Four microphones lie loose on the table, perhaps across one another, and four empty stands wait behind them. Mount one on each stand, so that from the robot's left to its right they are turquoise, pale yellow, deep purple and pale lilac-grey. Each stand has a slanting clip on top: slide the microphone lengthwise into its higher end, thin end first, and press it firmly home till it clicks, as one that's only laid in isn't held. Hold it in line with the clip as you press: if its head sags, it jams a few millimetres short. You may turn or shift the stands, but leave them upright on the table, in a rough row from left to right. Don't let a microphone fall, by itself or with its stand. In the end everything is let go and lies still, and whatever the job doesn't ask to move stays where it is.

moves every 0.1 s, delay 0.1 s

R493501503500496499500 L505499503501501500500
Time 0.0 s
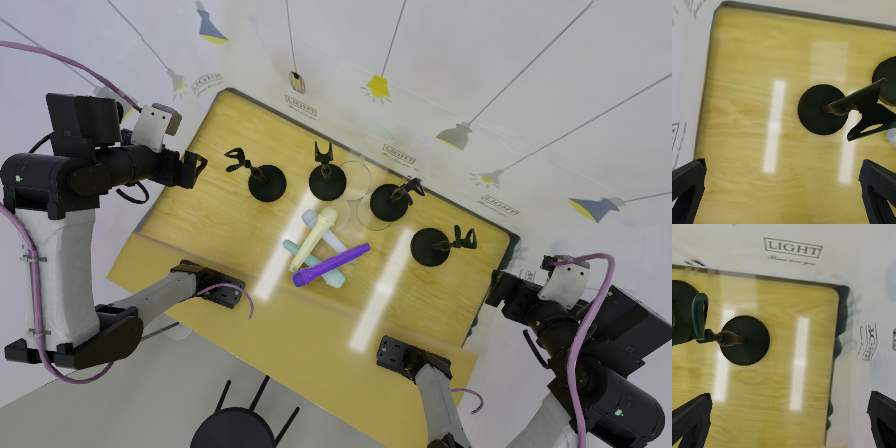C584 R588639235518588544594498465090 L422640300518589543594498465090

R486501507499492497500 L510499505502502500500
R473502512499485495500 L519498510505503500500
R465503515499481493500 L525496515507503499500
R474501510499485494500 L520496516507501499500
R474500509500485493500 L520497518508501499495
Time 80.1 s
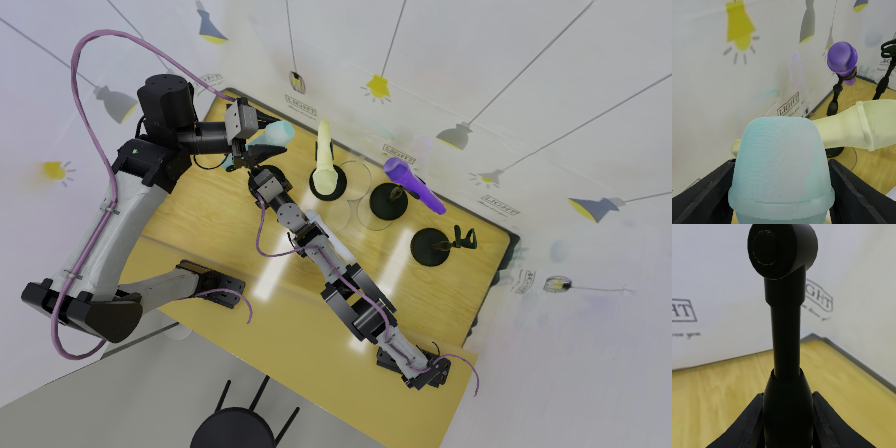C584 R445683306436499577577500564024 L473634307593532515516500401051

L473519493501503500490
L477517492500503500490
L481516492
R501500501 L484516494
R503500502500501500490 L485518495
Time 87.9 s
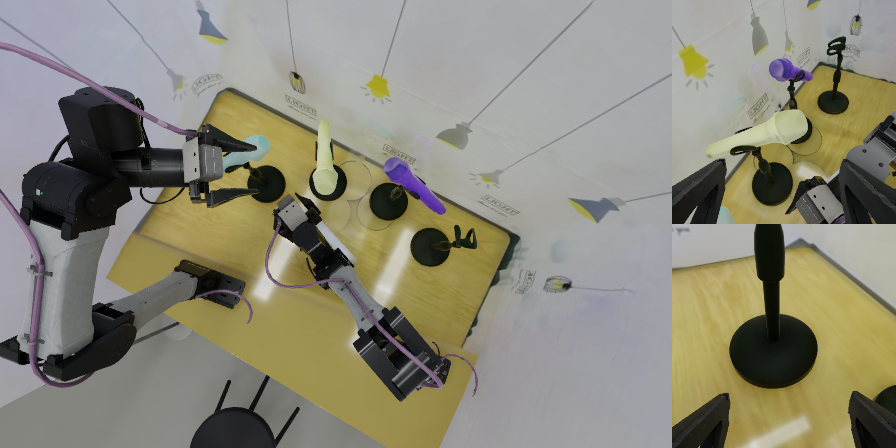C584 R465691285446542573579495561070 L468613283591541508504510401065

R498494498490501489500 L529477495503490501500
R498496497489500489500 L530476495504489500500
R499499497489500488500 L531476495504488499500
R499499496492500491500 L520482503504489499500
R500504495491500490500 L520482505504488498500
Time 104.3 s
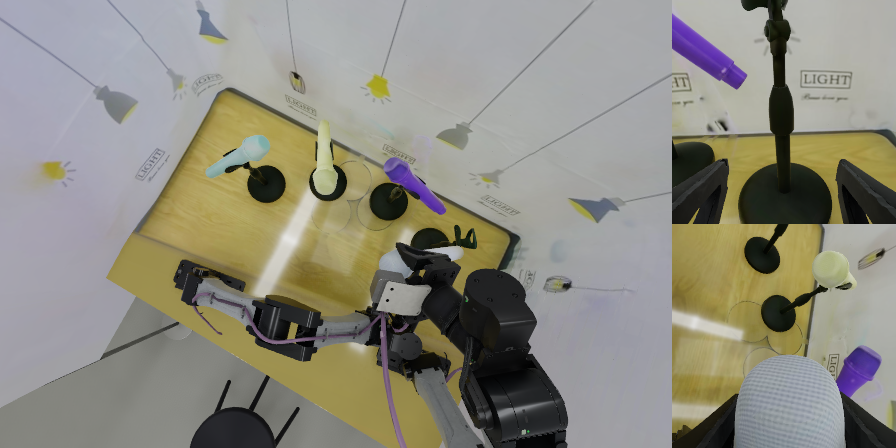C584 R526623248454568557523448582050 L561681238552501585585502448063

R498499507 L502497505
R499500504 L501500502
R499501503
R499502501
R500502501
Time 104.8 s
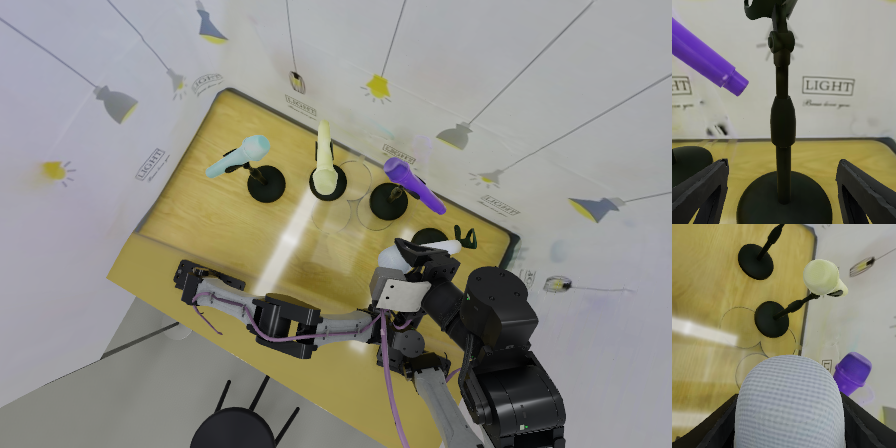C584 R525622250452566558524446581050 L562680240551500586586501449063

R500502500
R500502500
hold
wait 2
L507502512
L513503523
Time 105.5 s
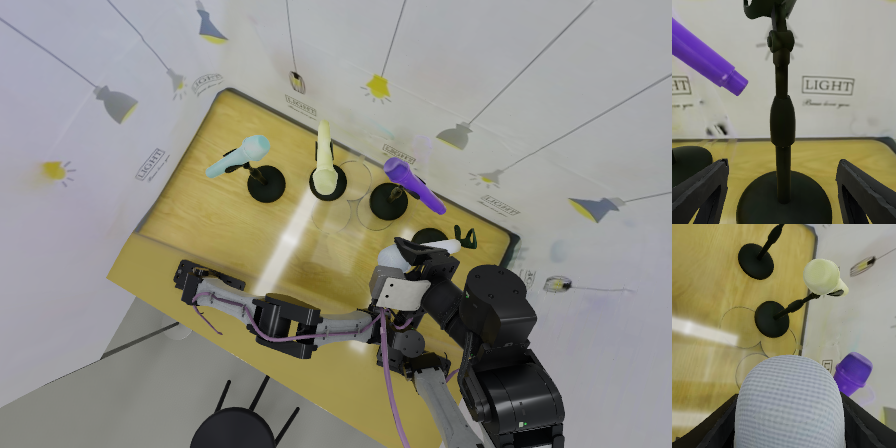C584 R525623250452566558524446581050 L562680240551500586586501449063

L515505528
L514508531
L512509525
L511508517
L509506512
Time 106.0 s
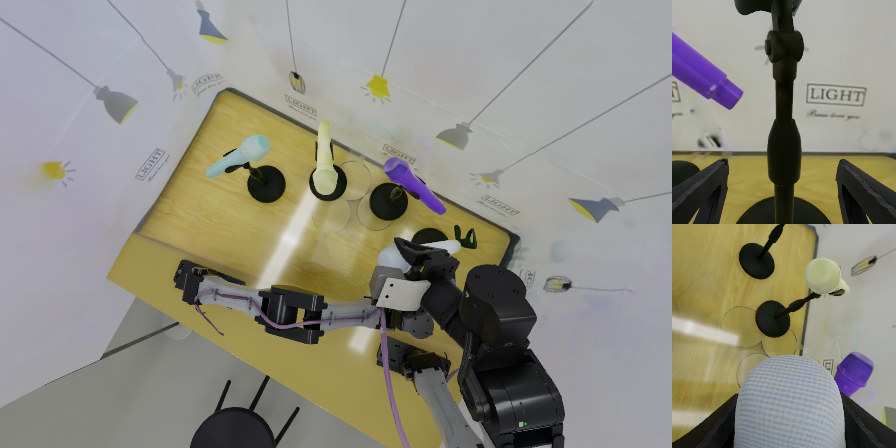C584 R525623250452566558524446581050 L567680250550500586586499450063

L508506510
L506505509
L505506510
L504506510
L504505510
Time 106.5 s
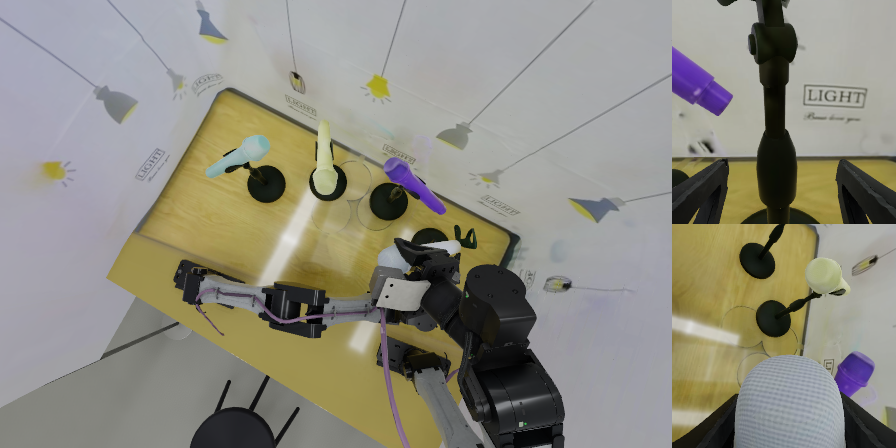C584 R525623250452567558524447581050 L570681253551500586586500449063

L504505510
L503505508
L501505506
L500505504
L500504503
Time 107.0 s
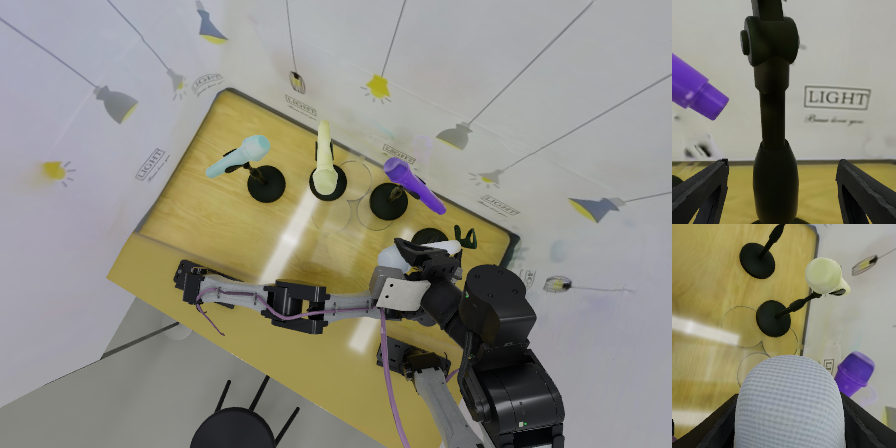C584 R525623250452567558524447581050 L572681255552500586586500448063

L500504503
L500504503
L499504503
L499503502
hold
hold
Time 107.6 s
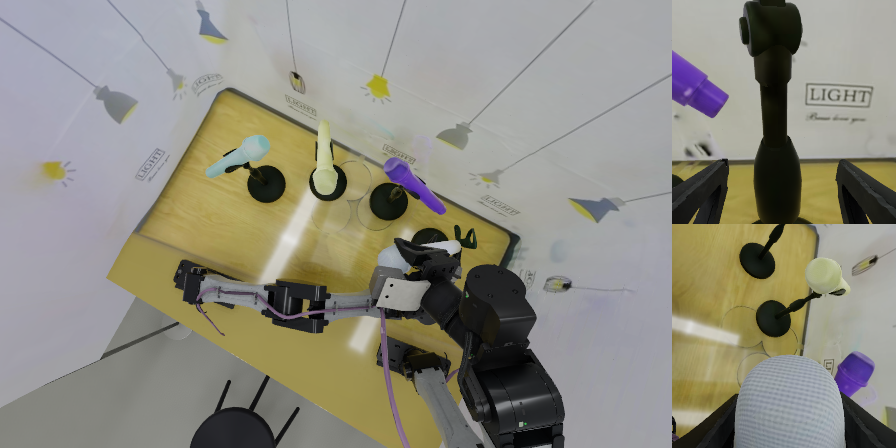C584 R525623250452567558524447581050 L572682256551501586586501449063

hold
hold
L500500500501500499460
L500501500501500500460
L500500500501500499460
L500499499500501500476
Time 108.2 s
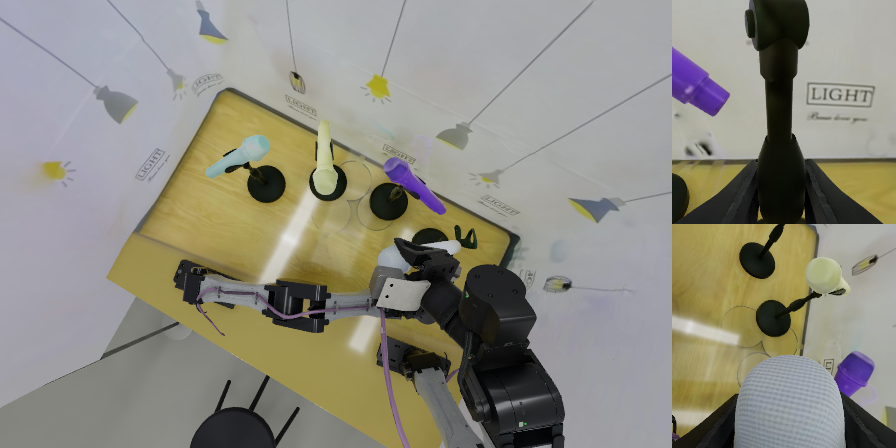C584 R525623250453567558524447581050 L571683256551500586586500449025

L500499499500501500477
L500499499500501500477
hold
L501499498501504500490
L501499497501508500490
L502499497501515501490
L502499498500520502490
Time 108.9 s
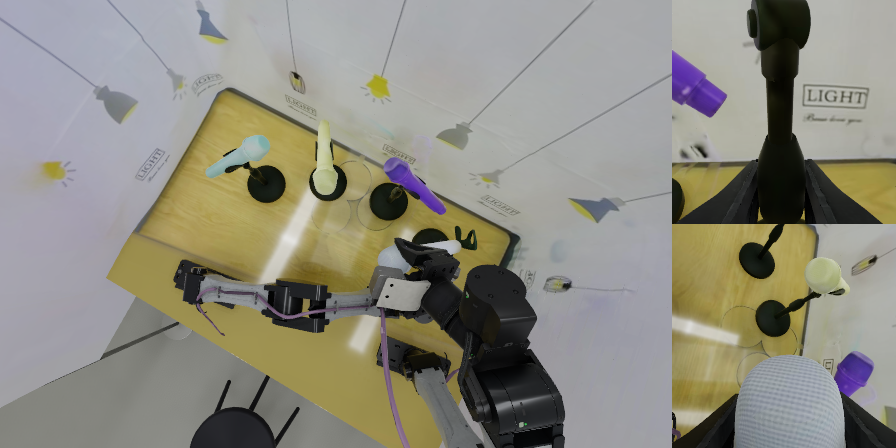C584 R525623250453566558524446581050 L572682256555499583583500445024

L503500499500522502490
L503499501500523502490
L503499502500523502490
L503499503500523503490
L502499503500523502490
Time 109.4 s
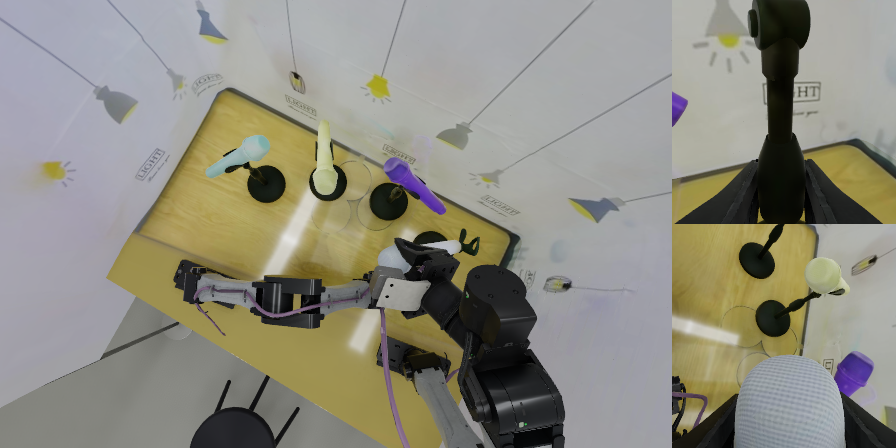C584 R525623250453566558524446581050 L573683254578498563563500422024

L502499502500524503490
L502499500501525503490
L502499498501525503490
L502499496501526503490
L502499494501526504490
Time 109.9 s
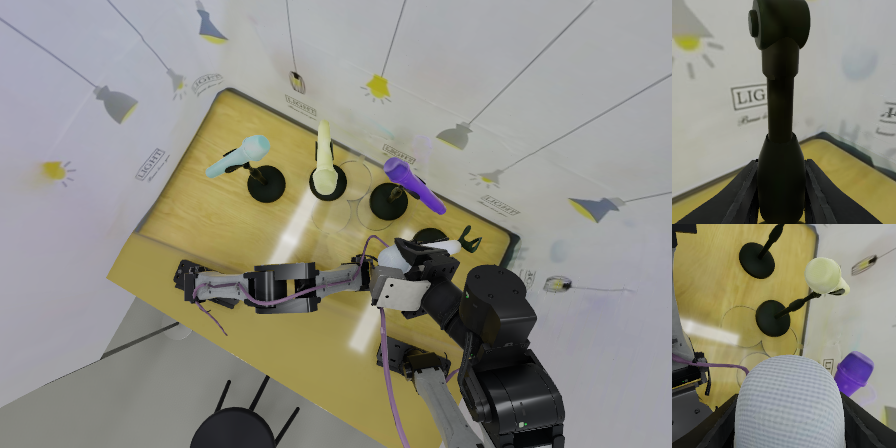C584 R525623250453566558524446581050 L573683255593497538538500407024

L501499494501526504490
L501499493501526504490
R501502501 L500499492501526504490
R503503501 L500499490502527504490
R505505501 L500499490502523504490
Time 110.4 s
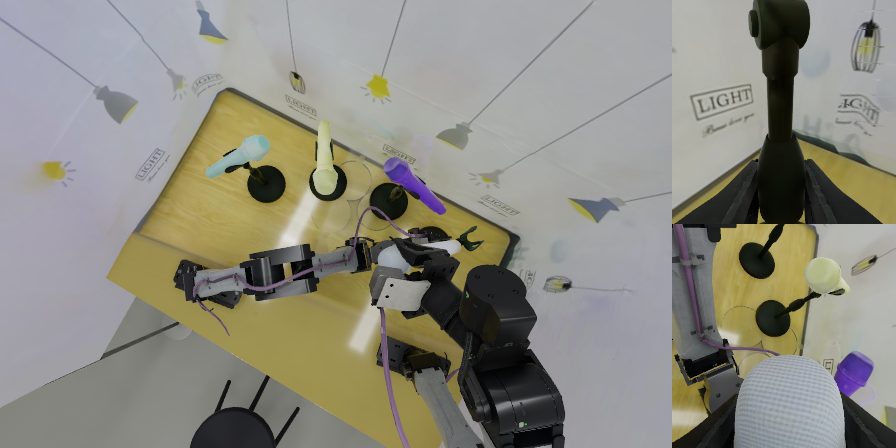C584 R525623250453566558524446581050 L574682256600497508508500400024

R507507501 L500499489502519504490
R508509501 L502499488501515504490
R506509500 L502499488501513504490
R505507499 L503499489501512503490
R503506499 L502500490500512503490
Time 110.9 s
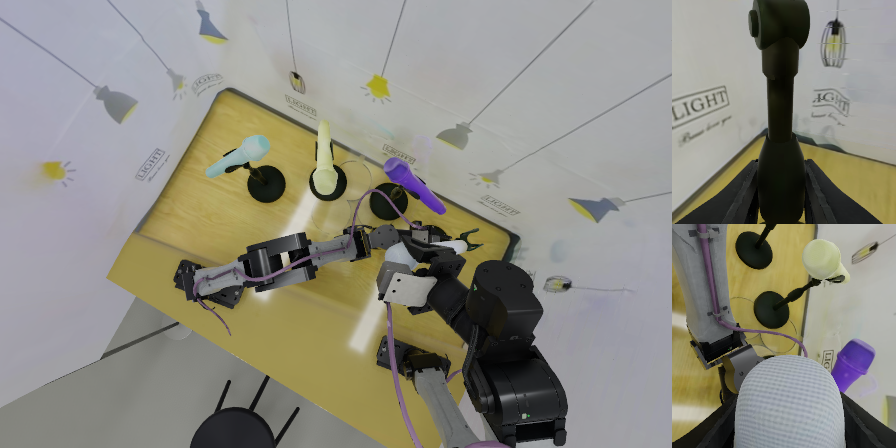C584 R529625251455568558525447581050 L573682255600498490490501400024

R501504498 L502500491500509503490
R499502497 L503500491500507502490
R497500496 L503500492500505502490
R497500496 L503500493500504502490
R498500496 L503500493499503502490
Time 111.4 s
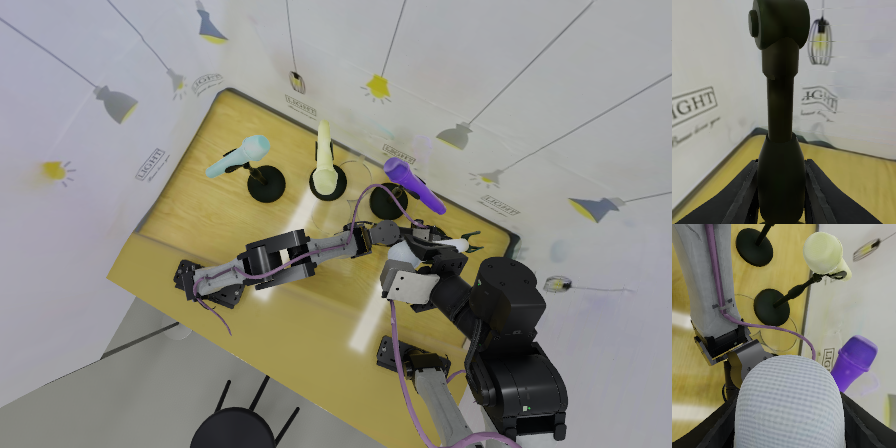C584 R530626251455568558524447581050 L573682254599499484484501401024

R498500496 L502500494
R498500497 L502500497
R498499498 L501500497
R499500500 L501500497
L500500498
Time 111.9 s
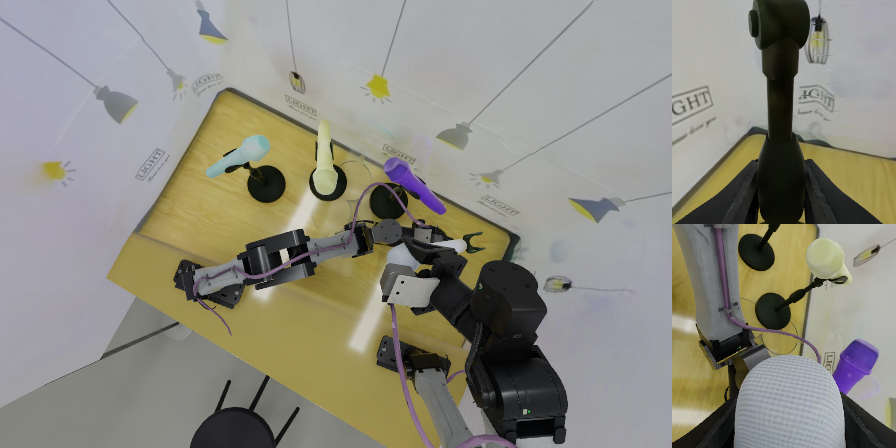C584 R529626250453566558524447581050 L574682254598501482482501402024

L500500498
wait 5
R501495497499499500490
R502490494498497501490
R504491495498497501490
R504496497498497501490
R503504497498498501490
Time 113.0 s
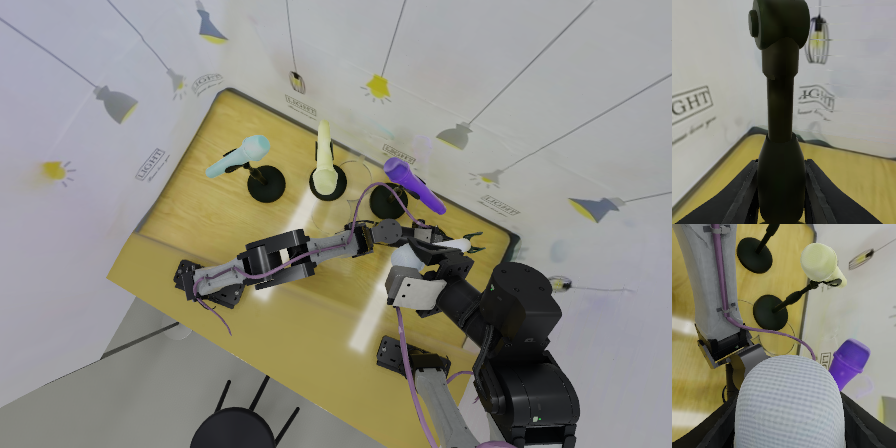C584 R531624250451565558523446581050 L574682254598501482482501402024

R501505498497498501490
R499505498497498500490
R498504498
R498504498
R498504499
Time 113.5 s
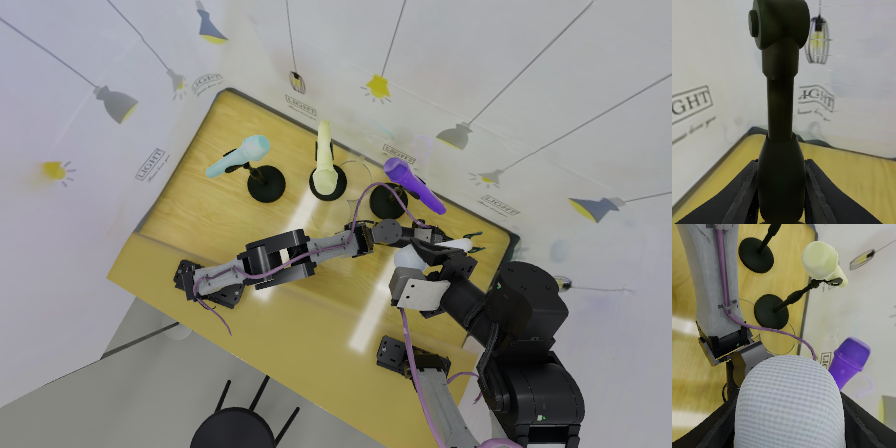C584 R532624250451565557523446581050 L574682254598501482482501402024

R498503499
R498502499
hold
R499498499
R500497500
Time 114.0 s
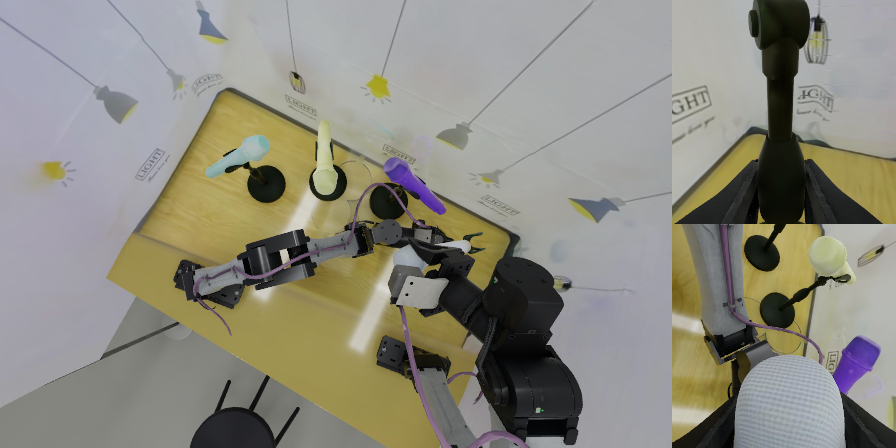C584 R532626250451567555522449583050 L574682254598501482482501402024

R500497500
hold
hold
hold
hold
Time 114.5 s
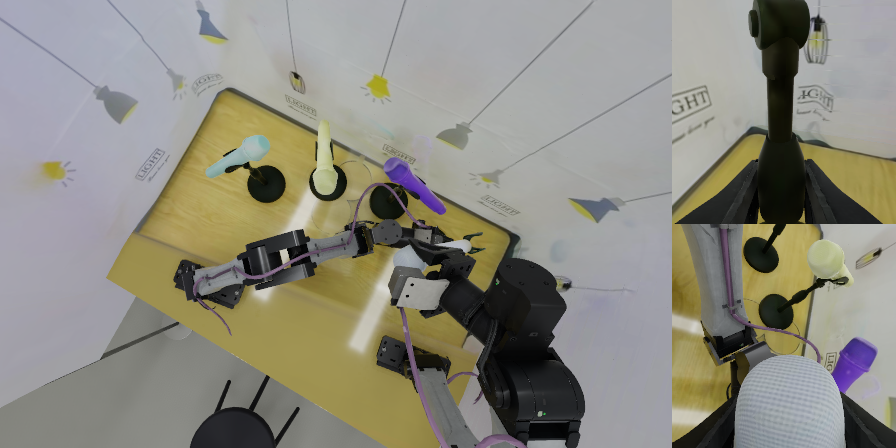C584 R532625249450567555522448583050 L574682254598501482482501402024

R502502500501500501490
R505504500
R507506501
R510508501
R509507501
R508507501
R507506501
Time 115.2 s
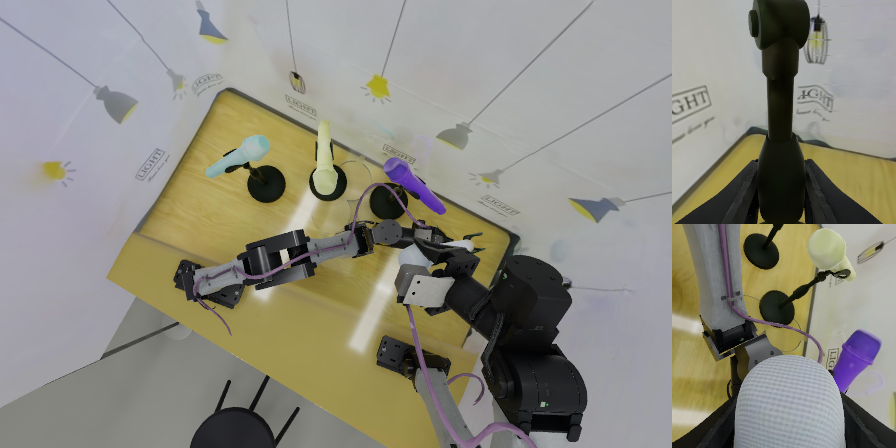C584 R535627250450567555523449583050 L574682254598501482482501402024

R507506501
R508506501
R508506501
R507507501
R507507501
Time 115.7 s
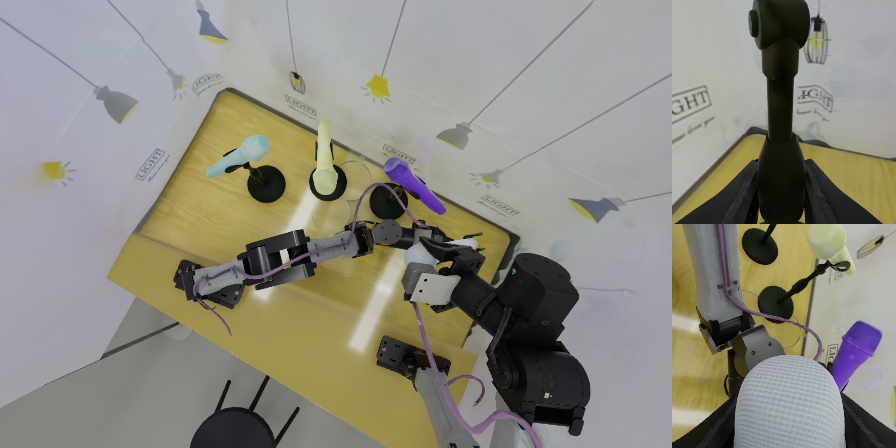C584 R538629251450566555523448583050 L574682254598501482482501402024

R507508501
R507509501
R507511501
R508513501
R513515502
